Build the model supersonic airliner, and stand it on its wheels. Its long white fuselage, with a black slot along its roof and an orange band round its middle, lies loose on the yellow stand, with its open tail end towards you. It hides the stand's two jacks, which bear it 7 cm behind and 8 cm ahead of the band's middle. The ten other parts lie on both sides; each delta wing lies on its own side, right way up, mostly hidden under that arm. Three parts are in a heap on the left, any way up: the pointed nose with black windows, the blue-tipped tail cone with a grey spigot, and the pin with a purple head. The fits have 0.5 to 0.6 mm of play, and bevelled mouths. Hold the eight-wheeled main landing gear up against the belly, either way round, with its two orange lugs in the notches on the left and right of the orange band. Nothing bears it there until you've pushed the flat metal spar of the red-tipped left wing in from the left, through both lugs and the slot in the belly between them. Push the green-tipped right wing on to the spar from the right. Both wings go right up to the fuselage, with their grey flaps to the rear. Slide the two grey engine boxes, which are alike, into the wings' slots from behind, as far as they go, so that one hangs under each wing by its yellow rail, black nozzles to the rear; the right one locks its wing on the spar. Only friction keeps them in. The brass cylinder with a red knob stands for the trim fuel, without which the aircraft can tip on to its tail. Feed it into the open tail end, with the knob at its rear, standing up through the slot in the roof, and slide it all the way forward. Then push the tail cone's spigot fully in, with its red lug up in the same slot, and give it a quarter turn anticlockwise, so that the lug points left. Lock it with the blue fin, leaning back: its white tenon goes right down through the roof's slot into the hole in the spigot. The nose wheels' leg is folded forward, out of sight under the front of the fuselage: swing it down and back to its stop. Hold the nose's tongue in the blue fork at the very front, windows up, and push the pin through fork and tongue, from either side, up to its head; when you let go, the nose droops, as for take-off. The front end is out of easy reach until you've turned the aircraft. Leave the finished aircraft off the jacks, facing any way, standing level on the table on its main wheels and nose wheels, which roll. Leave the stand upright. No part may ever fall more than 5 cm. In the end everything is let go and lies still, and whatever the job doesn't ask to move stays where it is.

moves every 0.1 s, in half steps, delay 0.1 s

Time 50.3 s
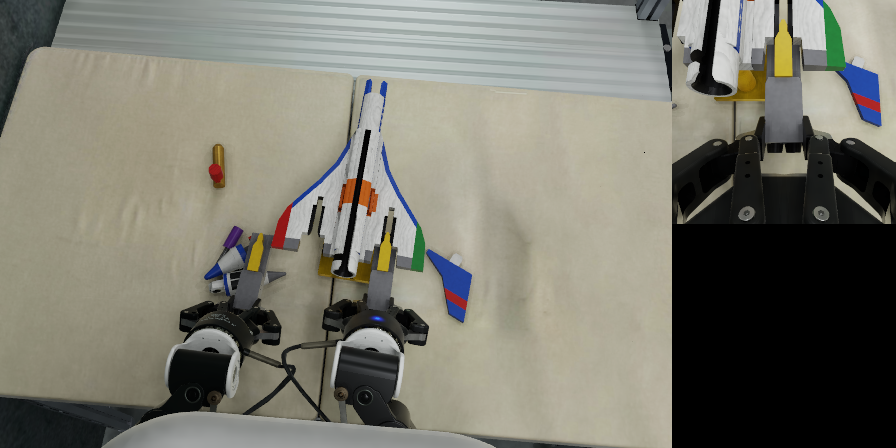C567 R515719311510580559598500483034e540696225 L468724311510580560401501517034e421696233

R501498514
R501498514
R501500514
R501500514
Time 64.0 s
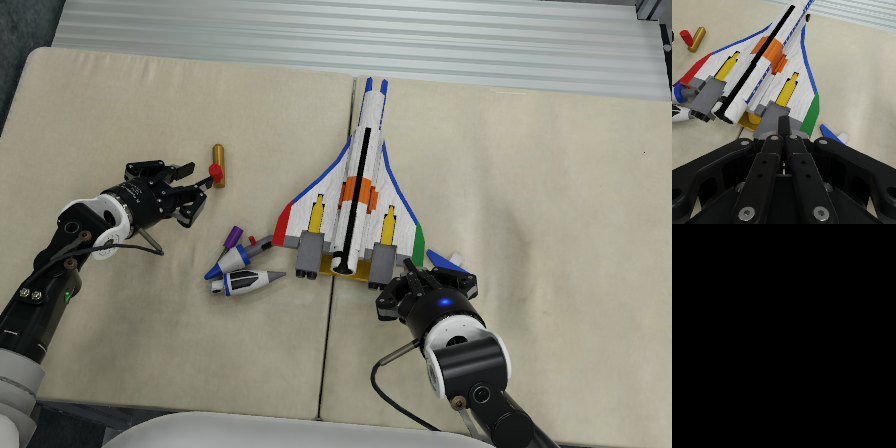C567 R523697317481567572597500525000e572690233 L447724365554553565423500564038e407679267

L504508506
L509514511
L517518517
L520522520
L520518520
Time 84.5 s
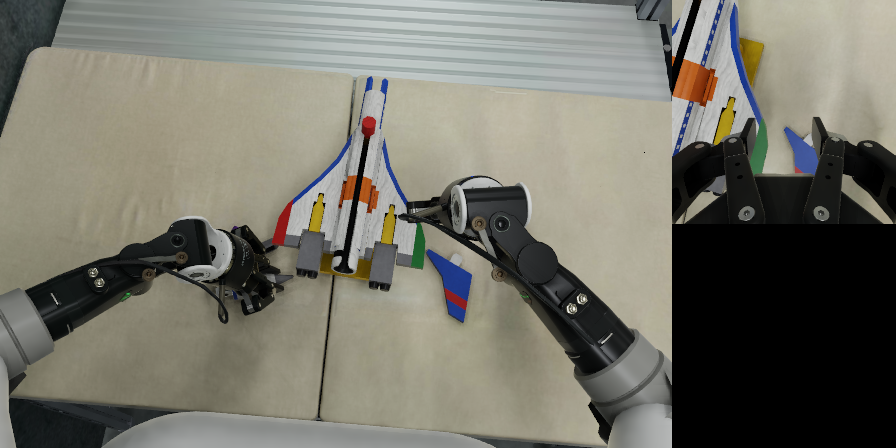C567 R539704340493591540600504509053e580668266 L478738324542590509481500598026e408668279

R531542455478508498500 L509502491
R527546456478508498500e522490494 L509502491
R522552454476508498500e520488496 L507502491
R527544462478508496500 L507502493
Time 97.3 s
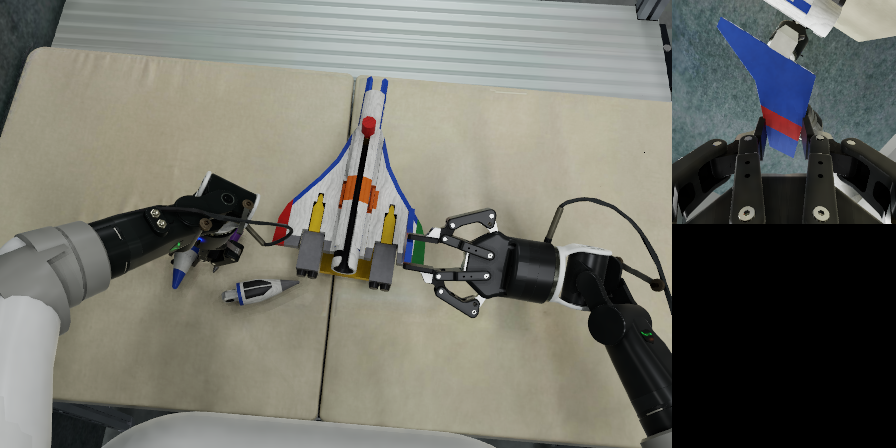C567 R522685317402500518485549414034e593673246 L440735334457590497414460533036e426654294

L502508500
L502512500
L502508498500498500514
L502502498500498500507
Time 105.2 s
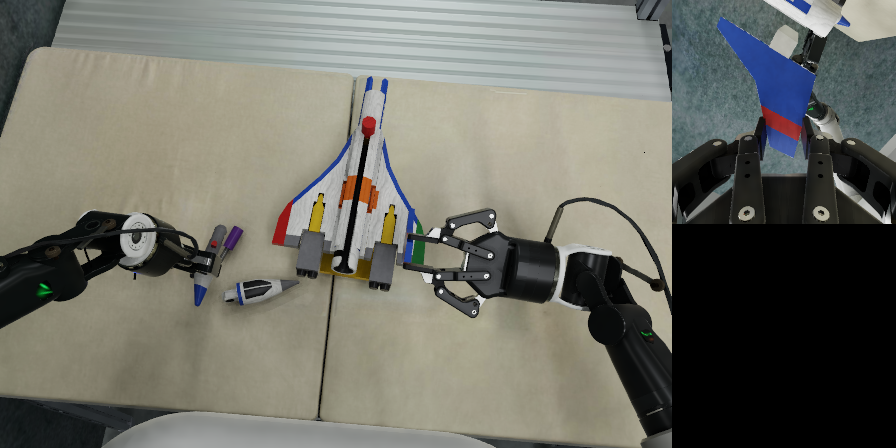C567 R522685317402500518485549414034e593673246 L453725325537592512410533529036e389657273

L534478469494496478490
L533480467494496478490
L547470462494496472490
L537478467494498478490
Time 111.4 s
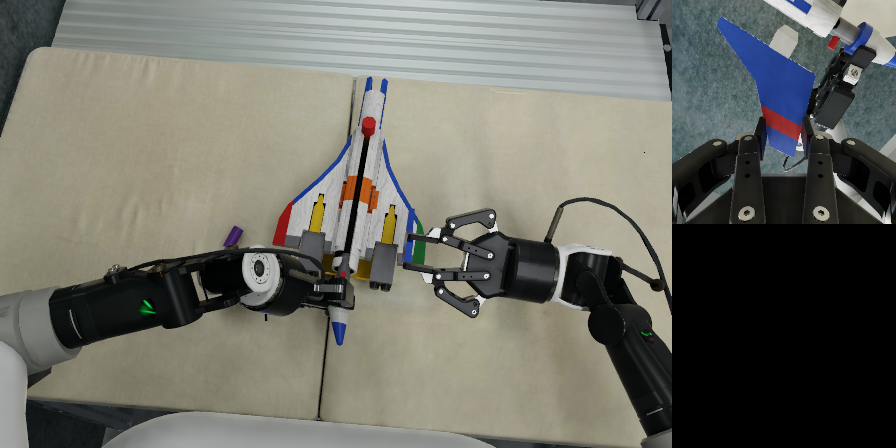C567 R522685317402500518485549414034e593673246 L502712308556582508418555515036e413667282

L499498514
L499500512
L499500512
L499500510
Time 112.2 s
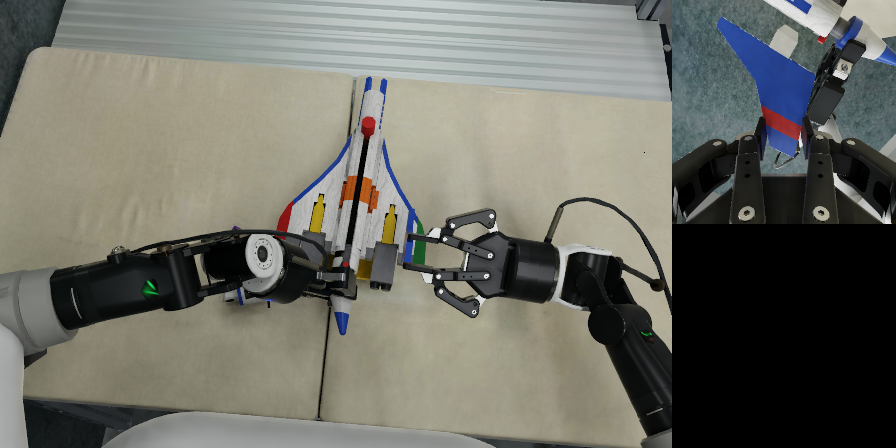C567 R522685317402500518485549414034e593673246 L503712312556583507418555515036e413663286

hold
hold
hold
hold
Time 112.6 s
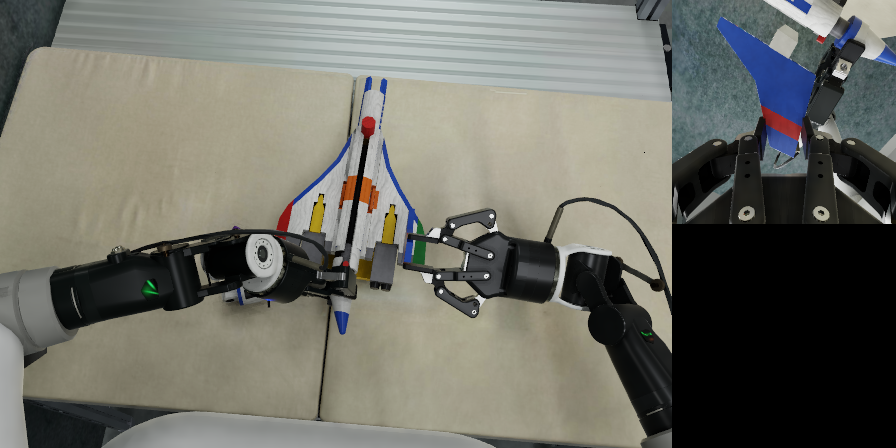C567 R522685317402500518485549414034e593673246 L503712312556582507418555515036e413663286

L500500498498500496500
L500500496496500494500
L498500500496500494500
L498500504496500496500
L499500510e499484510
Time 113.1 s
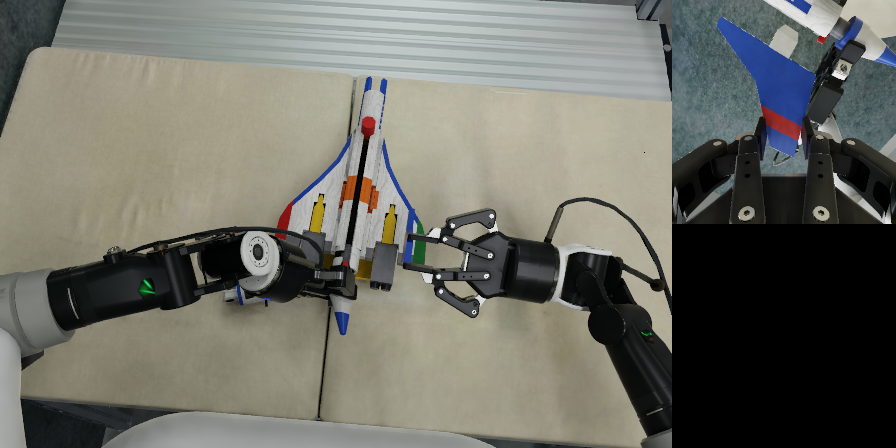C567 R522685317402500518485549414034e593673246 L503712311559581505419558514036e412663285

L501500514e501480514
L500500500500500500500
L500500500
hold
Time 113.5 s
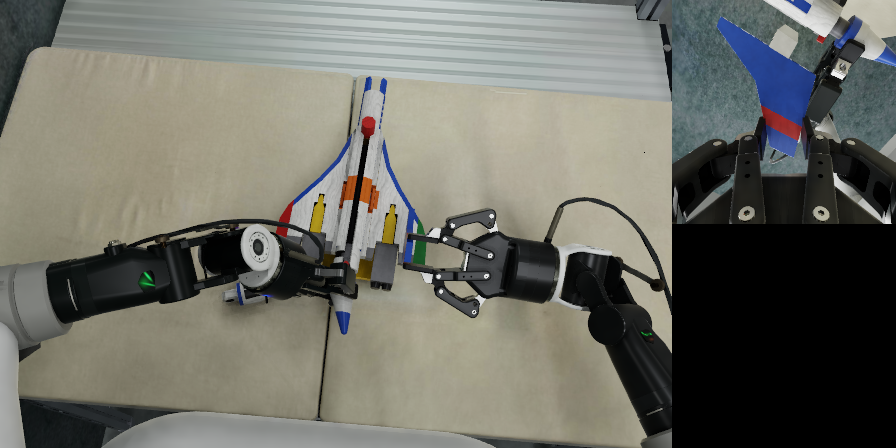C567 R522685317402500518485549414034e593673246 L503712312559581503420558513036e412661287

hold
hold
L498500500498502498500
L498500498496502496500
L498500500
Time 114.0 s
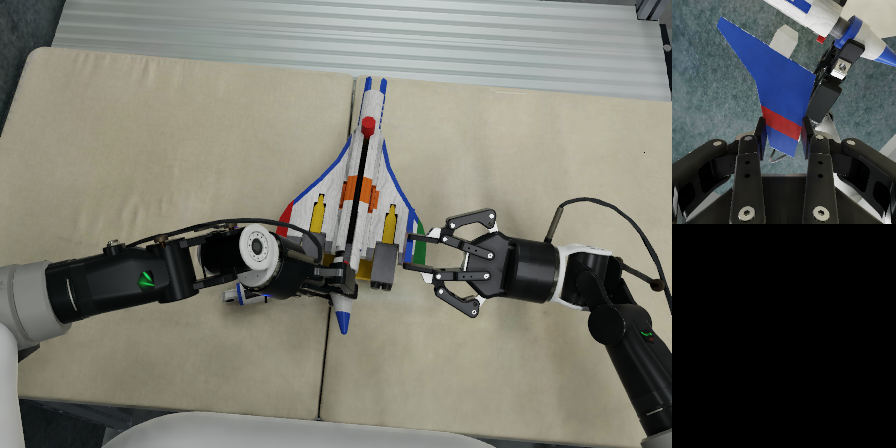C567 R522685317402500518485549414034e593673246 L503712311560580503420559513036e412661287

L498500504498502496500
L499500510
L499500514e503482512
L501498510e503480512
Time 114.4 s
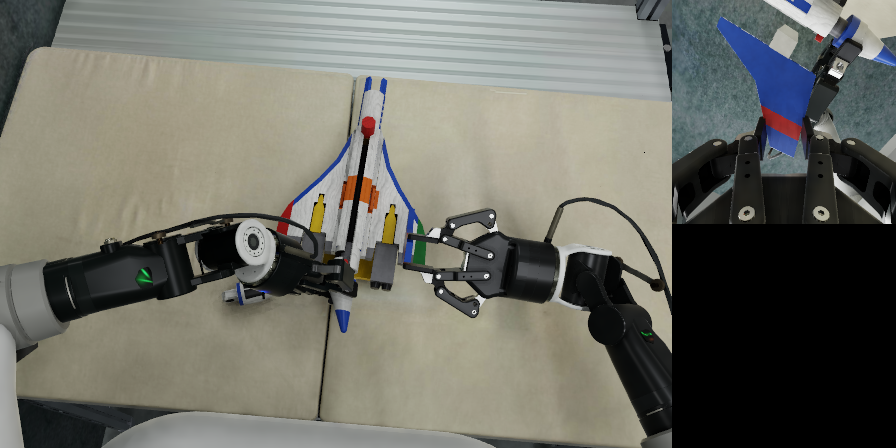C567 R522685317402500518485549414034e593673246 L503712312561579501422561513036e412660287

L499498514
L501498516
L501500510
L501500508
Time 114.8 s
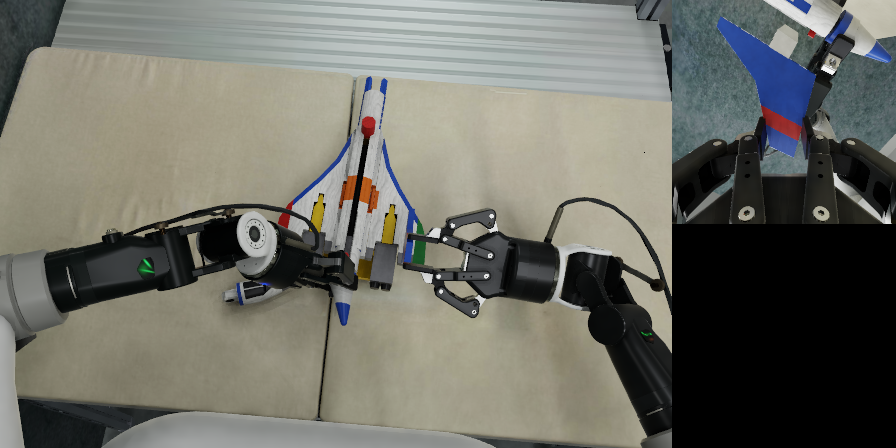C567 R522685317402500518485549414034e593673246 L503712315561579501422561513036e412658288

L501500508
L501500508
hold
hold
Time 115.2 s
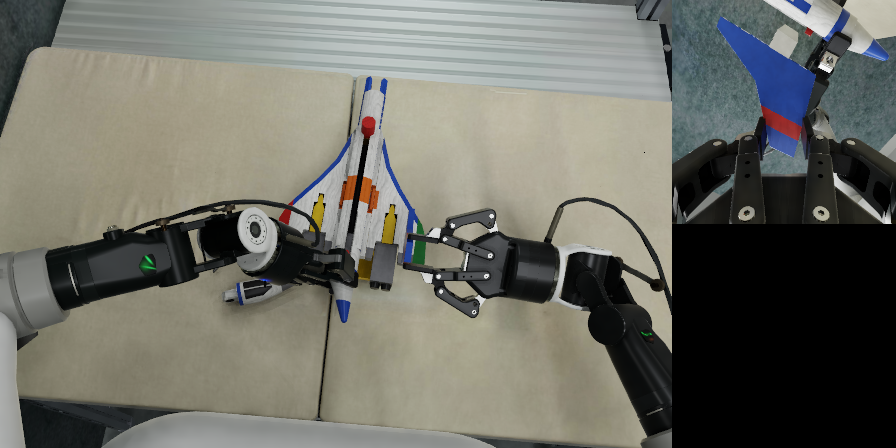C567 R522685317402500518485549414034e593673246 L504712315561579501422561513036e413658289

hold
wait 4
L500498504500500500514
L500498504500500500510
L502500500498500500505
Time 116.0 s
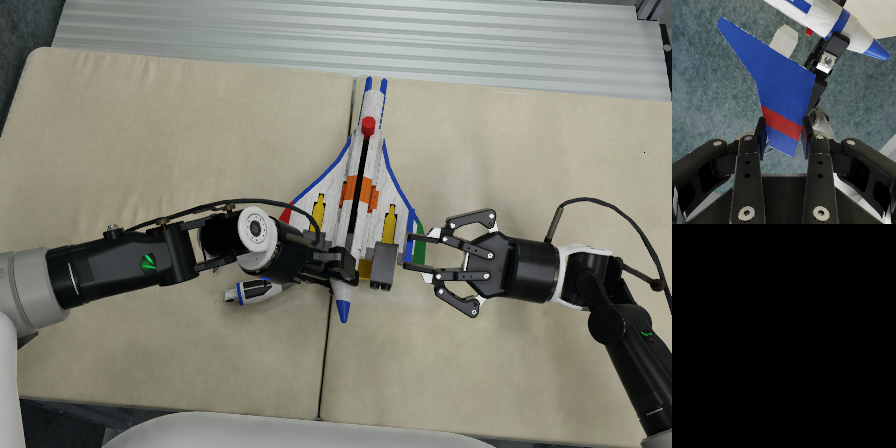C567 R522685317402500518485549414034e593673246 L503712316561579501421560513043e413657289

hold
hold
hold
L500500500510496501500
L500502500520490500500
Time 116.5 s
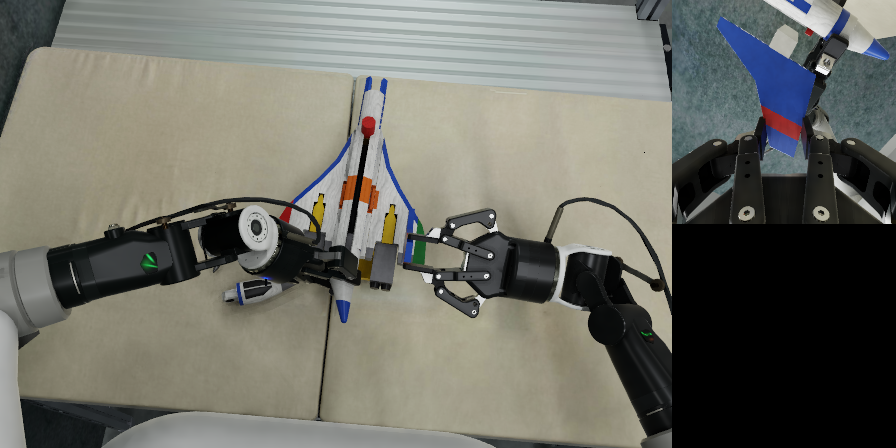C567 R522685317402500518485549414034e593673246 L504712316561579502421560513046e413658289

L498504494524486500500
L496506494526482502500
L498504494526482502500
L500504494526482502500e501524484
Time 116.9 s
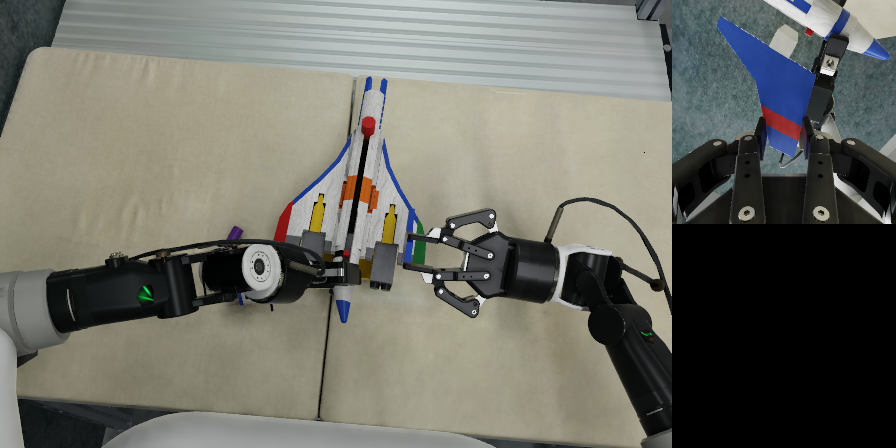C567 R522685317402500518485549414034e593673246 L503712317558577525419556516046e412663285

L501502492526482502500e507522485
L501502492526484504500
L501504492524486502500
L503504490520488500500
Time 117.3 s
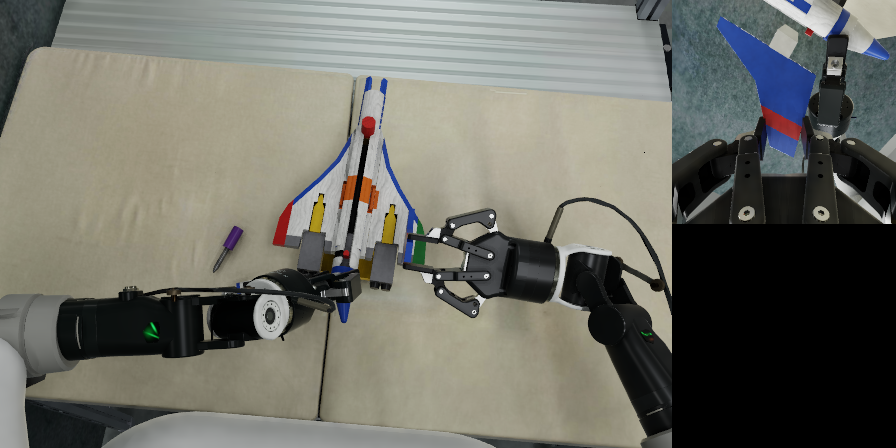C567 R522685317402500518485549414034e593673246 L503711317552570549416551516046e413668282

L501504492510494501460
L502500496502500500460
L500500502500500500464
L500500502500500500464
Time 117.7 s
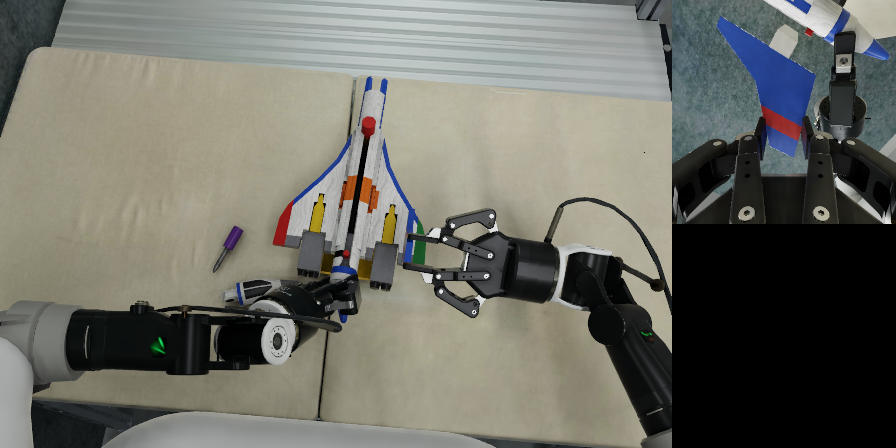C567 R522685317402500518485549414034e593673246 L503712316550567555415550516036e414669281

L500500502500500500465
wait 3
L500500502
L500498504500500494490e493480513
L500498504497500490490e485476513
L498498504499500486490
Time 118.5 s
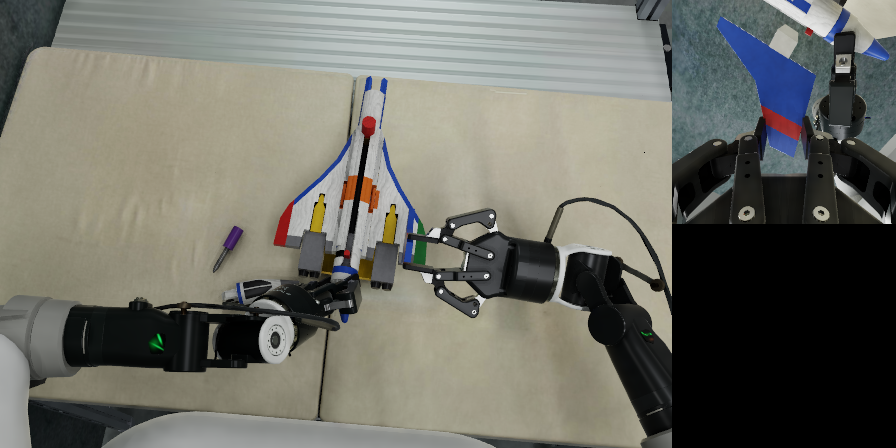C567 R522685317402500518485549414034e593673246 L504712316552566554417553515036e413668282

L498500504499500484490
L496500502499500482490
L496500502497500482490e478492496
L498500502496500478490e475496490
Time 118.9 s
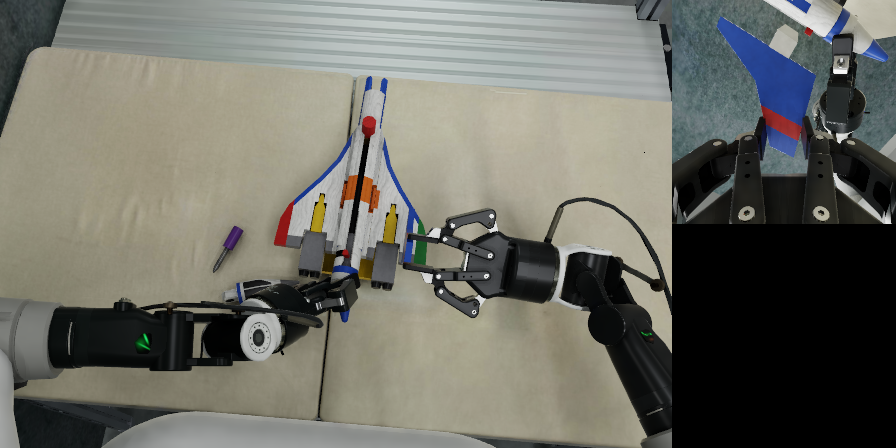C567 R522685317402500518485549414034e593673246 L504712316560560552424564514036e409667281

L498498504496500474490
L496500502495498468490
L496500502495498464490
L496500502493498464490
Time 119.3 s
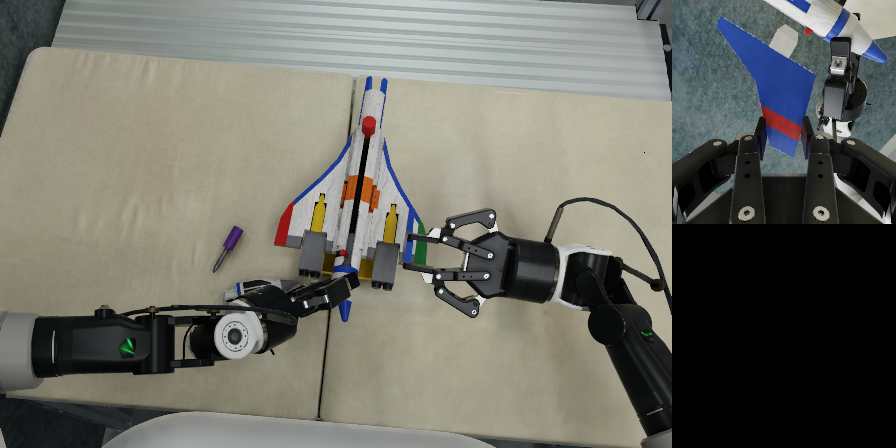C567 R522685317402500518485549414034e593673246 L504712316572548550440579512036e404668277

L496500502493500464490
L496500502495500464490
L496500502495498464490
L496500502493498466490
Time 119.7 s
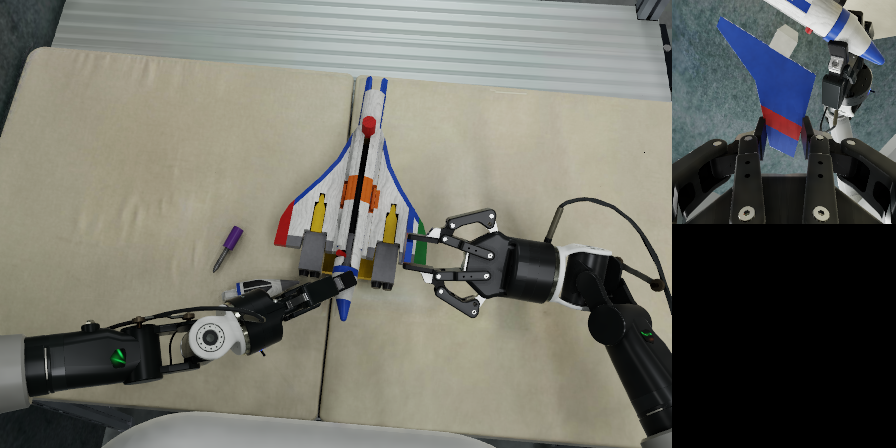C567 R522685317402500518485549414034e593673246 L505711316583529548463593508036e401672271

L498500502493498466490
L498500502493498464490
L498500502493500462490
L500500502493500464490
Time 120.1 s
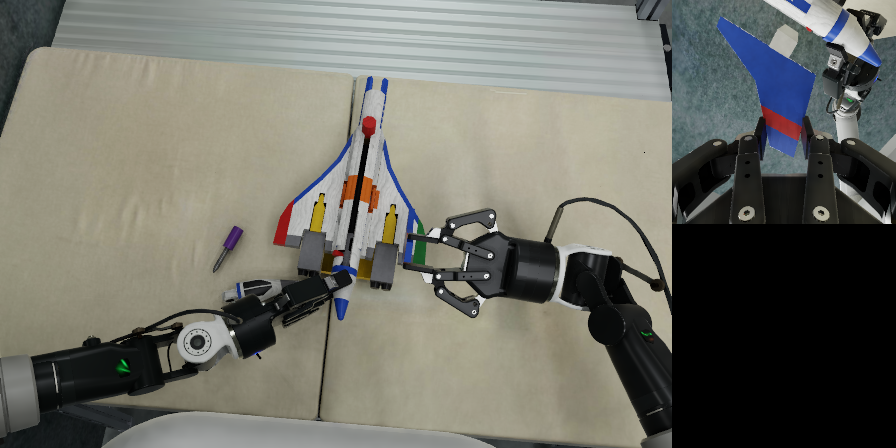C567 R522685317402500518485549414034e593673246 L504711316588508547489599504036e403677266

L500500502493498464490e533542463
L500500502493498464490e539544459
L500500502491496465490
L500500502493498468490
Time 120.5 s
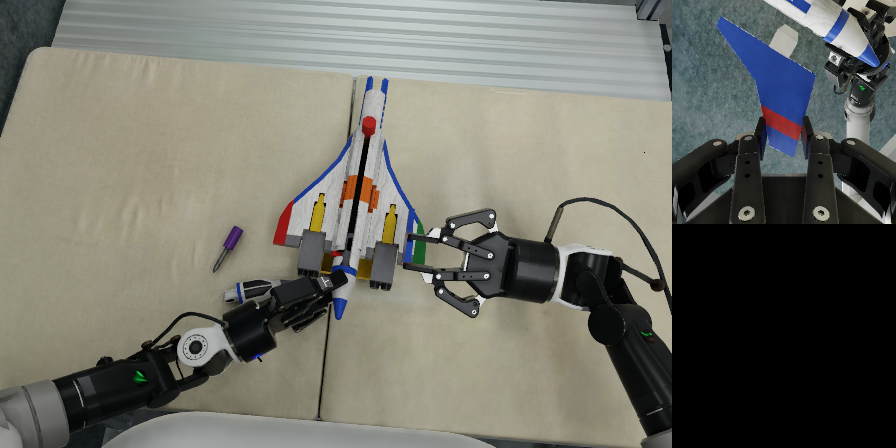C567 R522685317402500518485549414034e593673246 L504711316588487546515599499036e410684260

L500500502496498472490
L500500504494498476490e545534460
L500500504494498478490
L500500504495498486490
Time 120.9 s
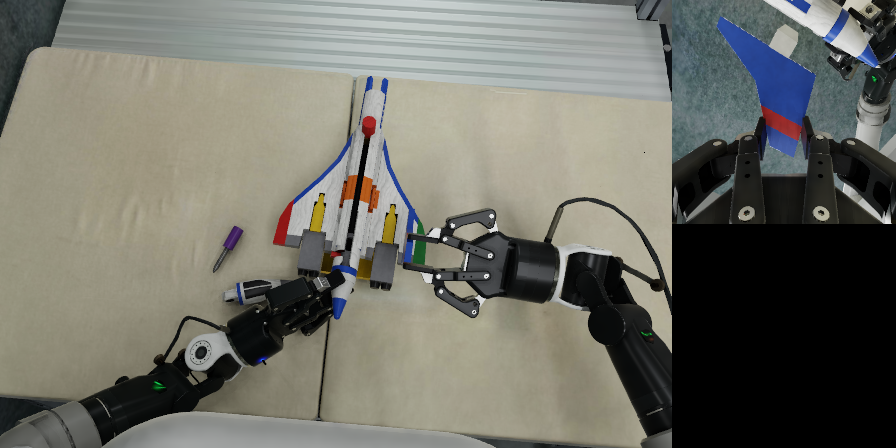C567 R522685317402500518485549414034e593673246 L504710316584472546534594496036e418690255

hold
hold
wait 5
R484502501 L498500502500498500516
R466502505 L496502500500498500516
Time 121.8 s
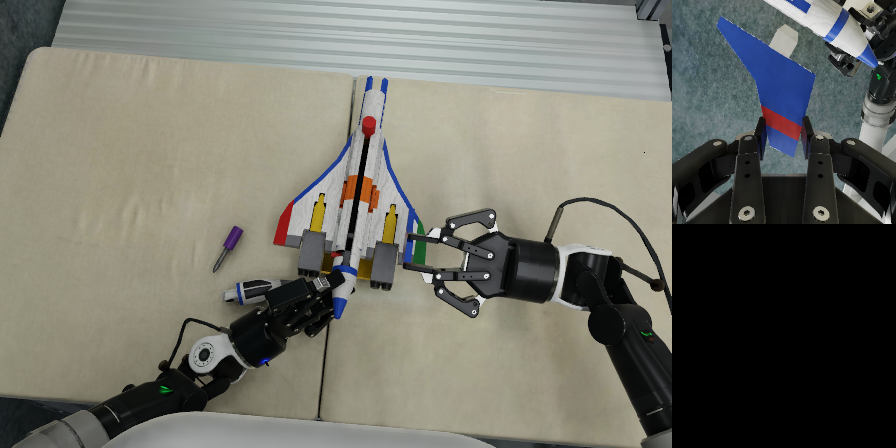C567 R522685317402500518485549414034e592673247 L505710316583469547537593495036e421692252

R456500506502498502490 L496502500498498500513
R454500506e487500519 L500504494e510512473
R456502506e491496519 L500502496e514514471
R460502505 L500502496
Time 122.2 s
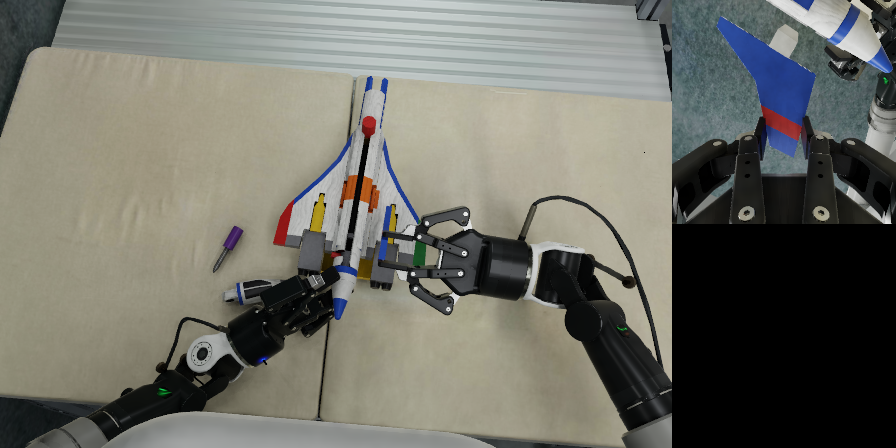C567 R513686318402500518485549414034e589674249 L504711316582470548537593495050e421693250

R462502505502498500490 L502500496
R464500505 L502500496
R472502504 L496500498502500506500e506508473
R476502504 L494502496503500512500e497508468
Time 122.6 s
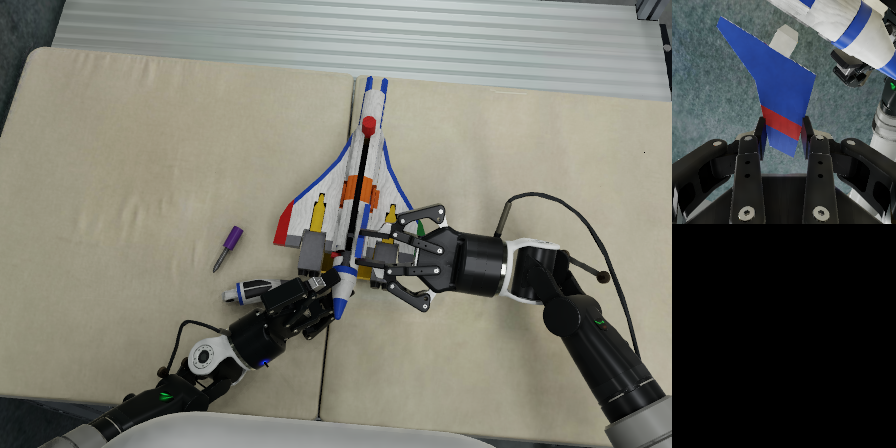C567 R506687319401500517485550414034e586675252 L504711316583470548536593495050e421693248

R480504504 L487504491501498518500
R484504503e499494510 L479504488504500526500
R492502503e505490510 L465502485505500532500
R498500502 L460502479505500536500e435484469
